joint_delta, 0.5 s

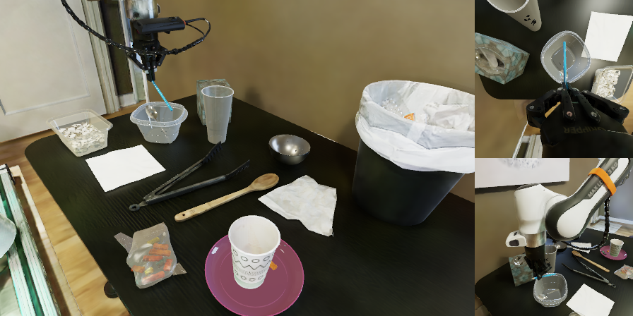R joints 11 31 27 -108 -21 135 -43, 513 370 187, 1 -1 -100, -100 -5 -1, 6. Camera 119 -489 498, 56 61 -56, 76 -65 5

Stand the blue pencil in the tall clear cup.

R485483515494523490472494
